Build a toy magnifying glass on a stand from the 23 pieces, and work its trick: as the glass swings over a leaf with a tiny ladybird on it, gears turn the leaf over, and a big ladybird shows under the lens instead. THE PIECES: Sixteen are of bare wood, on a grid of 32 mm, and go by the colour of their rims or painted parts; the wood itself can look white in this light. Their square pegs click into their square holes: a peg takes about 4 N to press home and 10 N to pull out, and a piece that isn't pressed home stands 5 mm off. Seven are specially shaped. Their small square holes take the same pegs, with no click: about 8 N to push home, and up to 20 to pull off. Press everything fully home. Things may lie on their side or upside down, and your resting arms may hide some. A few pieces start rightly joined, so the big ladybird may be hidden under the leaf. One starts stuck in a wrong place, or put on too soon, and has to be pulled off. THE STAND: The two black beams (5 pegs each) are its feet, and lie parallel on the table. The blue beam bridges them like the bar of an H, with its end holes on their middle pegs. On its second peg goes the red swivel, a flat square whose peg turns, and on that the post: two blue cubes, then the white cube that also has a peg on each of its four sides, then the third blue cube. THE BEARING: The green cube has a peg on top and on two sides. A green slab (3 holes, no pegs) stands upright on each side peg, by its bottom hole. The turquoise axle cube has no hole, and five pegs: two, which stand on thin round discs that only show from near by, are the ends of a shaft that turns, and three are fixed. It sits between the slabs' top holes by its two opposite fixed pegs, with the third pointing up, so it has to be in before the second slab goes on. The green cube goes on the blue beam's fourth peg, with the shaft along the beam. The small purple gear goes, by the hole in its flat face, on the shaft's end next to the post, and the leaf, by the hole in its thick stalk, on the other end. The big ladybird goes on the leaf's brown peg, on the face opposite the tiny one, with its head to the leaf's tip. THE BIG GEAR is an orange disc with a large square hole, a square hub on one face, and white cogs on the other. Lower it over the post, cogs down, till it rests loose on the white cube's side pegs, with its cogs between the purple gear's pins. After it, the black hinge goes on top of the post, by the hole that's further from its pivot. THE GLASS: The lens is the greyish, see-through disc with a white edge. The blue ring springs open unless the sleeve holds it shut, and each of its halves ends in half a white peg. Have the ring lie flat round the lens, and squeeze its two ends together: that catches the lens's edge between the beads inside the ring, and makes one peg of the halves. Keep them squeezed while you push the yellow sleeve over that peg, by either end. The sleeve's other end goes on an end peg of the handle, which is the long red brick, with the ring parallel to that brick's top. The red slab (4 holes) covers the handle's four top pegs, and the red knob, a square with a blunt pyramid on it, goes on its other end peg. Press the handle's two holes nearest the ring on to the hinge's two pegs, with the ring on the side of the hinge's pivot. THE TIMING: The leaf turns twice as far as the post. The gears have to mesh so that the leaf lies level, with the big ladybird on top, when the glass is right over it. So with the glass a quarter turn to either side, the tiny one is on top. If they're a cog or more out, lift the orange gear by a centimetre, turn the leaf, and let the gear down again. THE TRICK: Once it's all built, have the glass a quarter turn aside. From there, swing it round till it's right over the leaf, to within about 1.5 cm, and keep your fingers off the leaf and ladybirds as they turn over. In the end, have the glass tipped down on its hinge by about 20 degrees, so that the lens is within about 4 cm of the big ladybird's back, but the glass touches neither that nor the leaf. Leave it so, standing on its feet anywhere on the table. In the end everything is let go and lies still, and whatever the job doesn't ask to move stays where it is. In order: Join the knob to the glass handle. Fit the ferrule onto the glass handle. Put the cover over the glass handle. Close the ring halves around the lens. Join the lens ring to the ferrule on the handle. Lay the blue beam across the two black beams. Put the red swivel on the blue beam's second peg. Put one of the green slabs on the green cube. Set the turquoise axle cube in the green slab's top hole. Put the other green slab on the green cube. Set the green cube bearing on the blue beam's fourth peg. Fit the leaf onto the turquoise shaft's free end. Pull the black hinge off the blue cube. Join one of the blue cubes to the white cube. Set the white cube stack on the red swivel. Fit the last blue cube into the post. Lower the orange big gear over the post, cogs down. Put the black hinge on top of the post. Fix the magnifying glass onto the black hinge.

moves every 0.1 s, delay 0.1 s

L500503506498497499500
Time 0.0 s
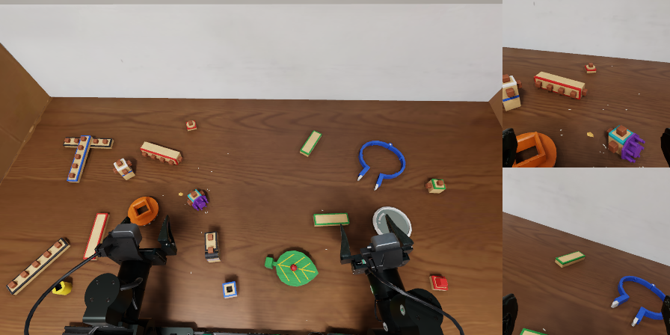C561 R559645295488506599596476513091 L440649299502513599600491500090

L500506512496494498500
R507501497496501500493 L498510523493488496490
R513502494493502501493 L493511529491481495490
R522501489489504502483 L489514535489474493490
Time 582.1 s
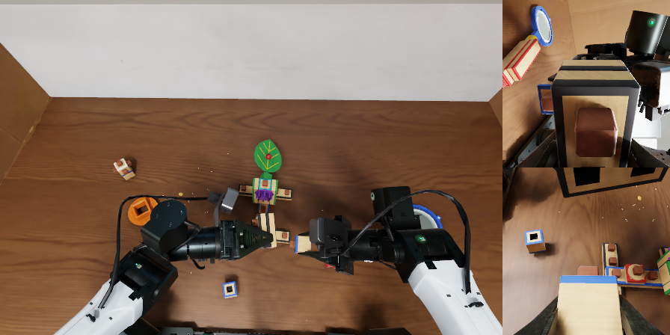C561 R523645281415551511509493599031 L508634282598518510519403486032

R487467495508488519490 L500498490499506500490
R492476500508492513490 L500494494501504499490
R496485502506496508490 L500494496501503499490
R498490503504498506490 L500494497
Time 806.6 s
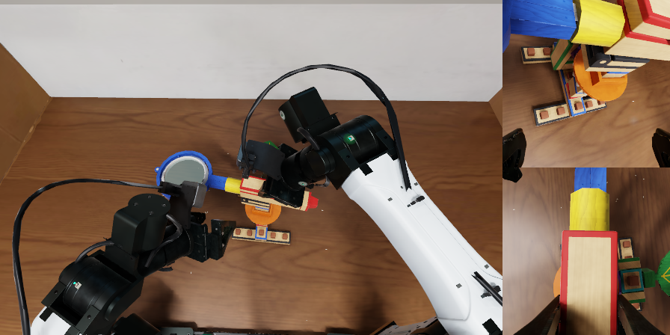C561 R504628307450586513523499597032 L483635292557562554582456464079

R499504501 L497492503504498500500
R499504501 L497492503504498500500
R508522495493500492490 L497492503504498500500
R517541489487501485490 L497492503504498500500
R526554483483501479490 L497492503504498500500
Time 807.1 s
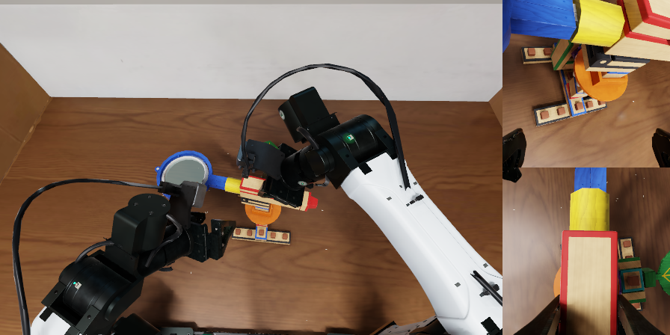C561 R504628306450586512524500597032 L482635293557562554582456465079

R534567478478502473490 L497493503503498500500
R542576473475502468490 L498495502
R550584467472502463490 L499496502
R549581467472503464490 L500496501
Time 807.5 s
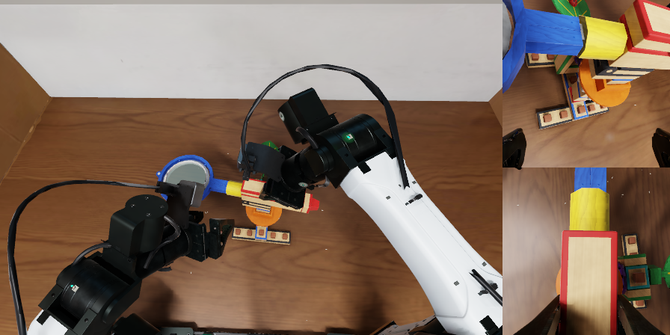C561 R505629305451587510522501598032 L482634293556561556583457465079

R548580469473503465490 L500496501
R547580470473504465490 L500496501
R547580471473504465490 L500496501
R530558484482504477490 L500496501
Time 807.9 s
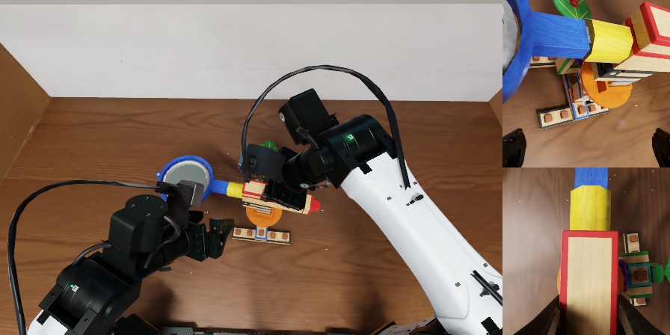C561 R505629305452587509521501598032 L482634293555561556583457465079

R513536497491504488490 L500496501
R502515503497502496490 L500496501
R492496509503501504490 L500496501
R494498505502501503490 L500496501
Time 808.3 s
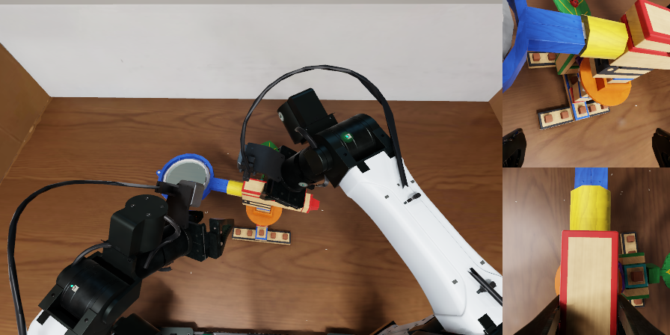C561 R505629306453587510522501598032 L482634293555561556583457465079

R496500503 L500496501
R497500502 L501496501
R497500502 L501496501
R497500502 L500496501
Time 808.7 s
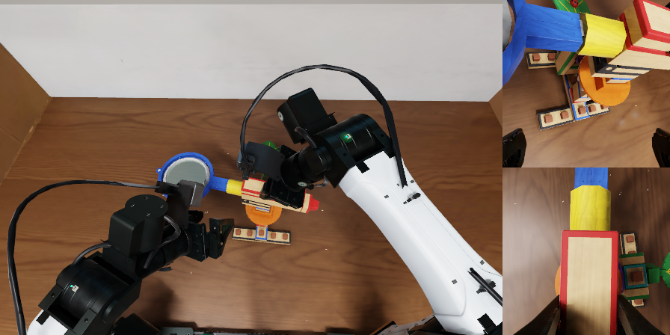C561 R505629306452587511523501597032 L482634293555561556583457465079

R497500502 L500497500
R497500502 L500497500
R497500502 L500498500
R497500501 L500498501
R498501501 L500498501
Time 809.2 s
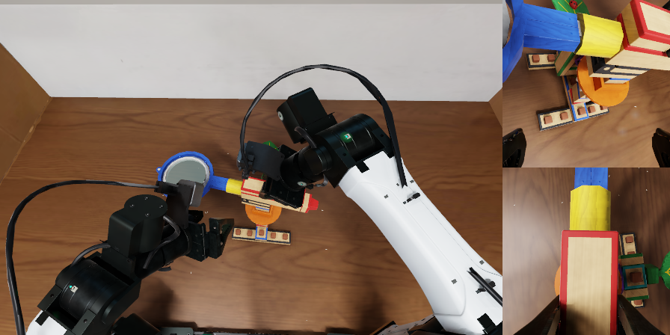C561 R505629306452587511524501597032 L482633293556561557583457465079

hold
L501498500
L501498500
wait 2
R499501500500499501526
R499501500500499501526
R500501498499499500521
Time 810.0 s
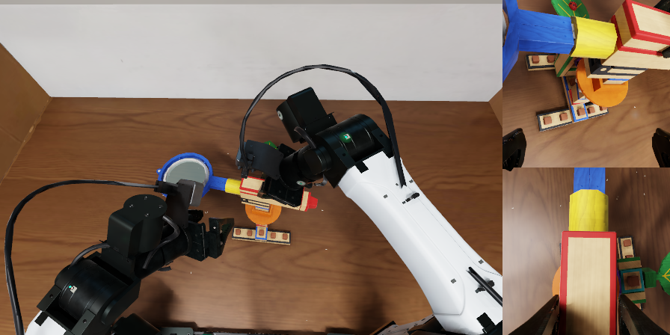C561 R504629308450586512523500597045 L482633293556560557583457465079

R505504496498500497500
R506504496498500497500
R506504497498500496500
R506504497498500496500
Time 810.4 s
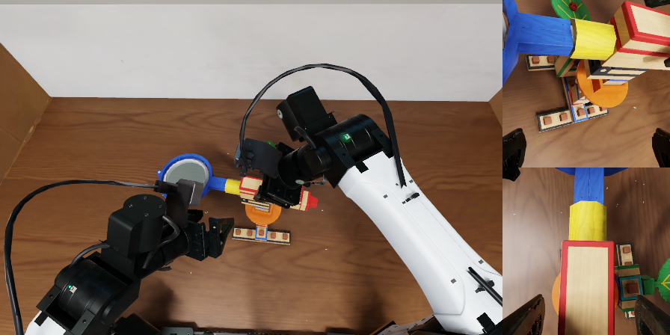C561 R503628308448585512523500597056 L482633293556560557583457465079

R506504497498500496500
R506504497498501496500
R506504497499501496500
R506504497499501496500
R507504497498501496500
R507504497498501496500
R507504498498501496500
R507504498499501496500
R507504497499501496500
R507504497498501496500
R507504497498501496500
R507504498499501496500
R507504497498501496500 L494489495502500499500
R508505496498501496500 L488477489503499499500
R508504496498501496500 L481467484503499498500
R508505496498501496500 L476462484503499497500
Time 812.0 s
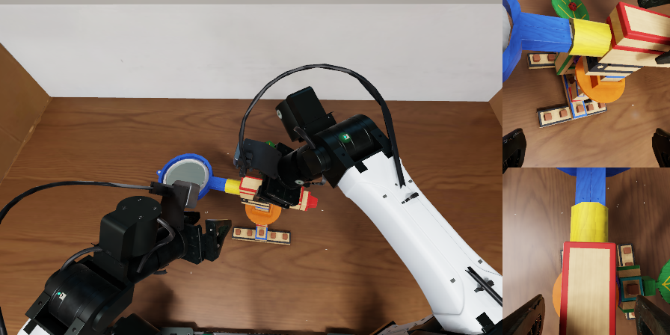C561 R502628307448585512522500597056 L480629291555560558583457466079

R508504496498501496500 L475463501499499493500
R508505496498501496500 L477463517495500489500
R507504496498501496500 L479464528493501484500
R508505496498501496500 L481468531492503481500
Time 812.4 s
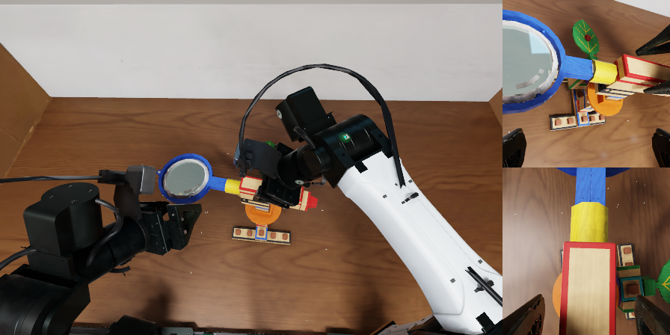C561 R502628307448585512522500598056 L469616293552557564584452475079

R508504496498501496500 L479471533494503477500
R507505496498501496500 L477473535495502475500
R509493496500501499510 L475484537495501474500
R511481496503500502510 L474492539495500473500
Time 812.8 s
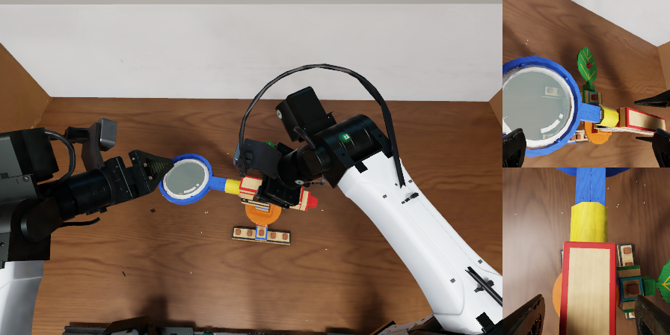C561 R502628307448585512522500598058 L456608310558553562573433490079

R521485493503501505505 L473509538494498472500
R530490491503501507500 L473520537492496471500
R538495488503502508500 L475530531490496472500
R537500487502501509500 L477541526488496472500
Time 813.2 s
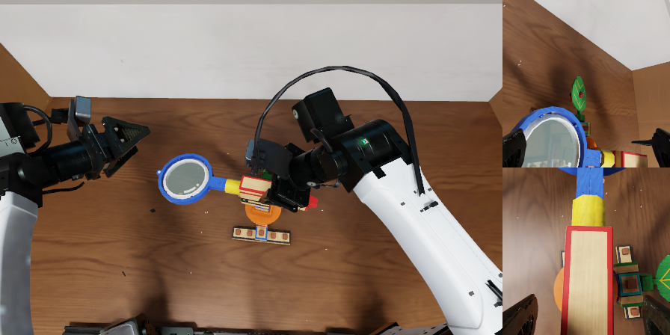C561 R507626306443581514523500597065 L445610327564542564557418496079

R535503487502501509500 L482544519488497476500
R533503487502500510500 L487541513488498478500
R525502489502499508500 L494532506491499483500
R519501491501498507500 L498527502493500486500
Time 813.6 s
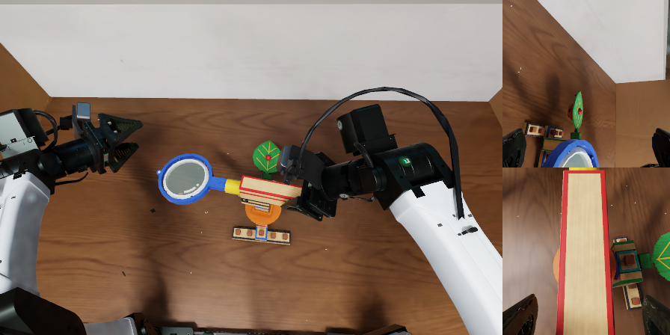C561 R518628304434573517526500597065 L437621337568535565542409505079

R511500493501498504500 L501519496494501489500
R508499494 L501515494494501491500
R505498494 L501513493495502492500
R506498495 L501512493496502493500
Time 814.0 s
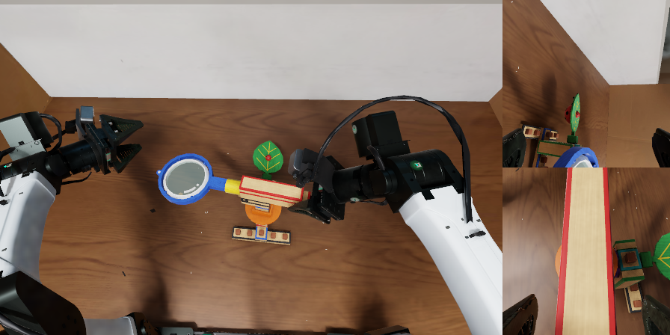C561 R520629304430569516524501597065 L437624338569533565536407508079

R507499495 L501512493496501494500
R507499495 L501511493496501494500
R508499495 L501511492497501495500
R508499495 L501511492497501495500
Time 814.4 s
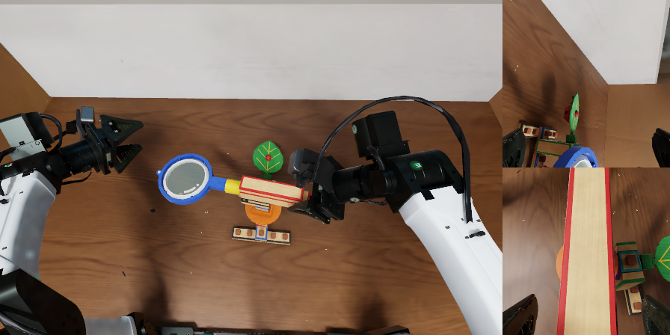C561 R519629303429569516523501597065 L437624338569532564535407509079

R508499495500502498500 L501511492497501495500
R508499495500502498500 L501511493497501495500
R508499495499502498500 L501511493497501495500
R508499496499502498500 L501511493497501495500
R508499496500502498500 L501511492497502495500
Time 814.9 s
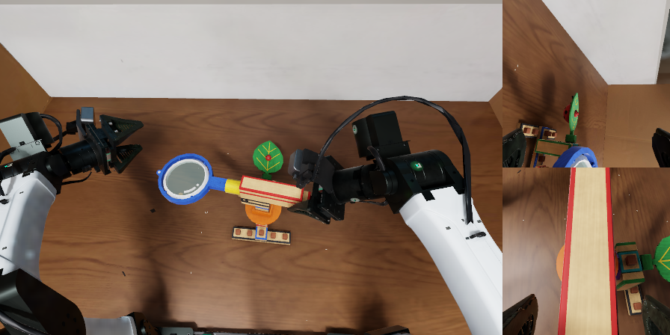C561 R519628303429569516523501597065 L437624338569532564535407509079

R508499496500502498500 L501511492497502495500
R508500496499502498500 L501511492497502495500
R504504497499502497493 L501511493497502495500
R500507499499501497493 L501511493497501496500
R499509499499501497500 L501511493498501496500
R499511498497501496500 L501511493497501496500
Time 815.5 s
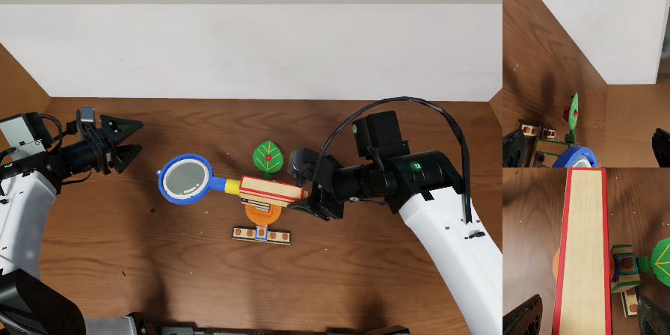C561 R519628304429568518522498597059 L437624338570532564535407509079

R500513497496502496500 L501511492497501495500
R500514498496503496500 L501511492497501495500
R501516498495503495500 L501511492497501495500
R501516498495503495500 L501511492497502496500
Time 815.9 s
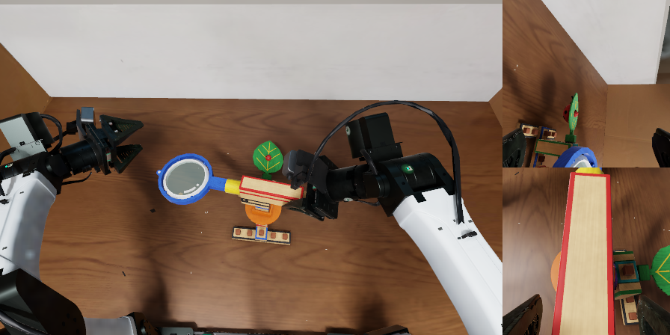C561 R516630304428567517521497598059 L437624338570532564535407509079

R502514499495504495500 L501511492497502496500
R504513498495504495500 L501510493498501496500
R506511498495504495500 L500509494498501496500
R507510498495504495500 L500510493498501496500
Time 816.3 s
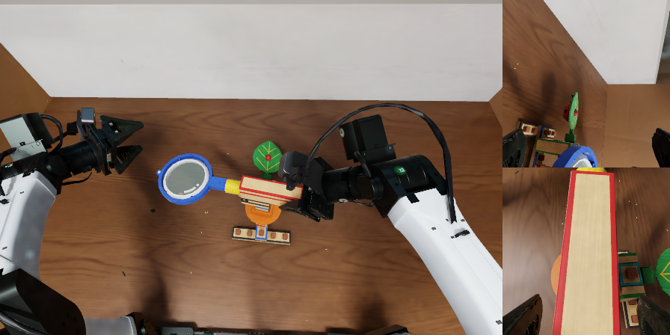C561 R515631305428568517521497598059 L437625338570532564535407509079

R507510498496503495500 L501510493497501496500
R507510498496503495500 L501510493497501496500
R506510498496503495500 L501510493497501496500
R506509498496503495500 L501510493497501496500
R506509498496503495500 L501510493497501496500
R506509498496503496500 L501509493498501496500
R506509498496503496500 L501506495499501497500
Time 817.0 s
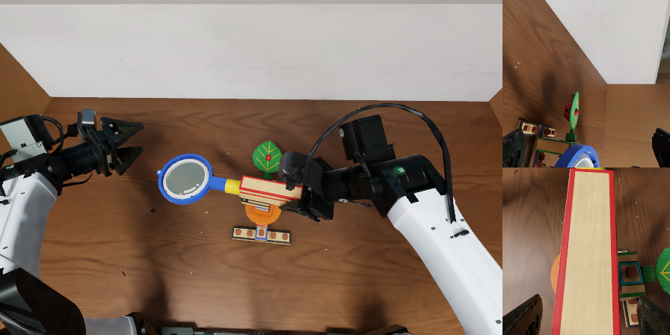C561 R515631305429568517521498598059 L437626337570532564533406511079

R506509498496503496500 L501502497
R506509498496503496500
R506509498496503496500
R506508498496503496500
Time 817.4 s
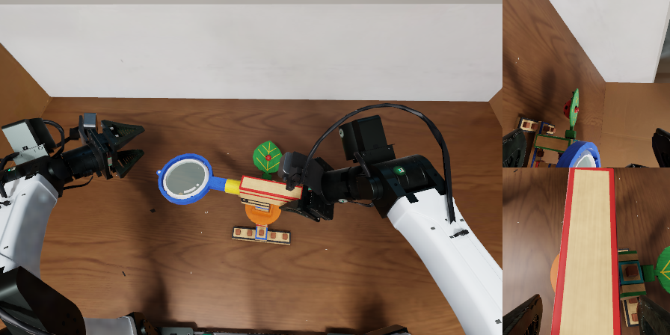C561 R515632305429568517521498598059 L437627337571532563532406511079

R505506498497502497500
R503504499498501498500
R502503499
R502502499
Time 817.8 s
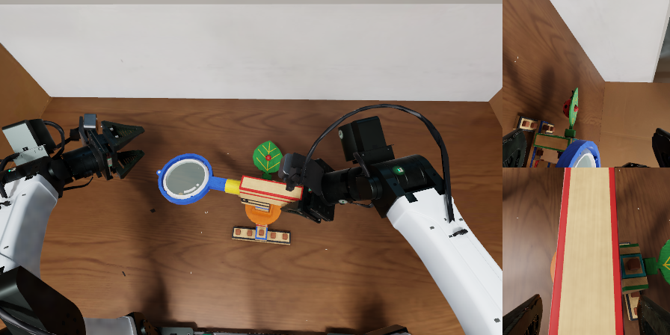C561 R516633304431570517523499597059 L437627336571531563531406512079

R502501499
R502501499
R502500499
R502501499
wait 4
R501500500500501499460
R501500500500501499460
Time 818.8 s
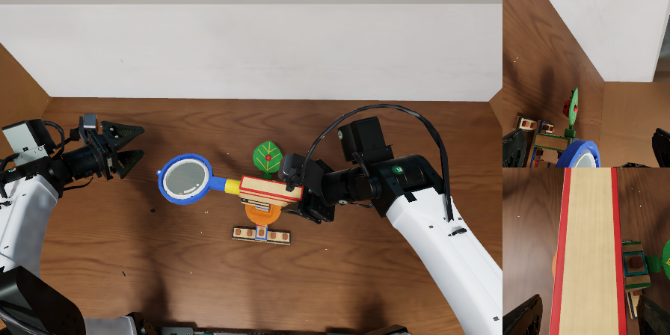C561 R516634304431571516523500597048 L437627336571531563531406511079

R501500500500501500463
R501499500500501500469
R501499500500501500469
R501499500500500500469
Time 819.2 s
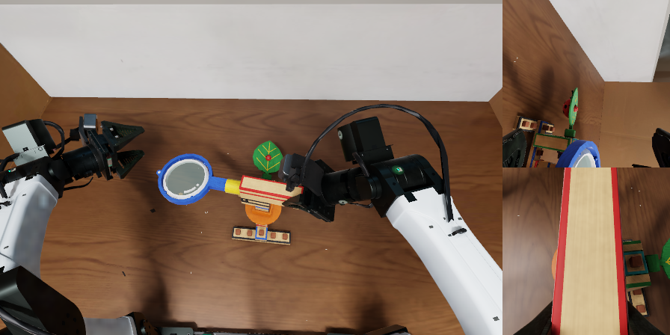C561 R516634304431571516523500597032 L437627336571531563531406511079

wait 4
R500496503501498500490
R501493506502496500490
R501492509503493501490
R501493509504491501490
R500496506503491501490
R499499503503492501490
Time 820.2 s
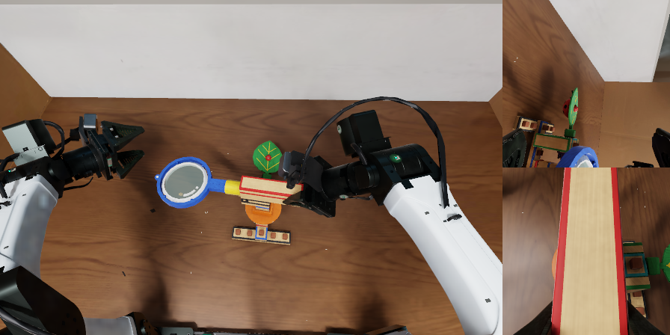C561 R517633305431572511517501599032 L437627336571531563531406511079

R499500502502494501490
R500499502501496501490
R500499502
R500499502
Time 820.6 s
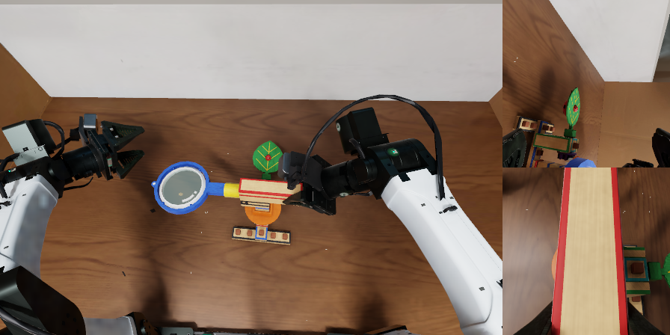C561 R516634305430571508511500599032 L437627336571531563531406511079

R501499502
R500499502
R500499502
R500499502
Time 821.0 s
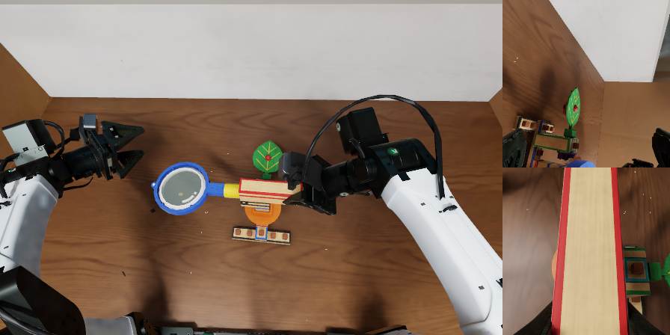C561 R516634305430571508511500599032 L437627336571531563531406511079

R500499502
R500499502
R501498502
R501498502
R500498501
hold
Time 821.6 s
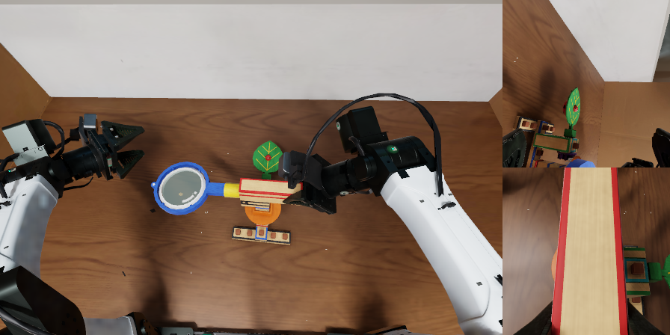C561 R516634306430571507510500599032 L437627336571531563531406511079

hold
R499499496501504500490
R498500491501507500490
R499501487500513500490
R499501487500517499490
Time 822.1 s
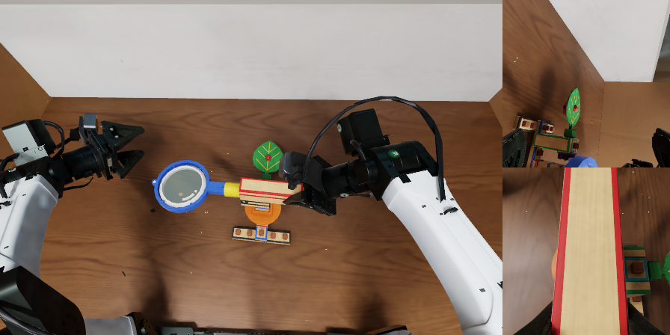C561 R516634305430570510514500599032 L437627336571531563531406511079

R498501488498520499490
R498501490497521500490
R499501490497522501490
R499501491497522501490
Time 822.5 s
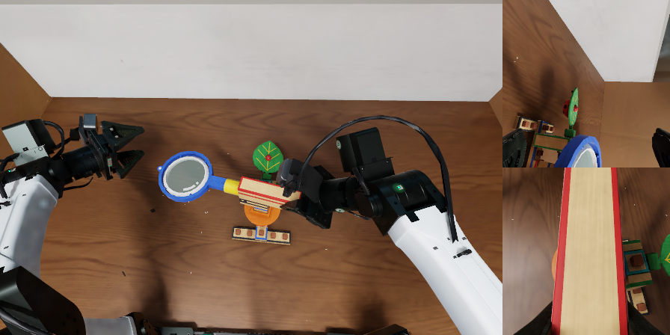C561 R515634302433571524531498595032 L437627336571531563531406511079

R498501491497522501490
R498502491497523501490
R498502491497523502490
R498502492497523502490
